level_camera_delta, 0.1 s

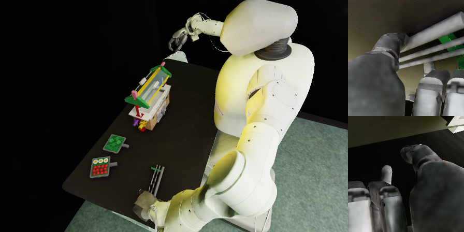R 4 657 1160, -31 77 -55, 72 -19 -67, 26, tips -31 -79 199, -28 -109 198, -15 -76 100, 4 -80 92, 22 -87 79. L -103 847 239, 2 97 26, -96 -5 28, 38, tips -36 82 196, -35 130 196, -12 79 98, 5 80 91, 24 86 80. Camera 863, 0 76 65, 100 0 0

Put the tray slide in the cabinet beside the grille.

R500500500500500500502t500499500l500500500 L500496500500500500490t500500500m500500500r500500500
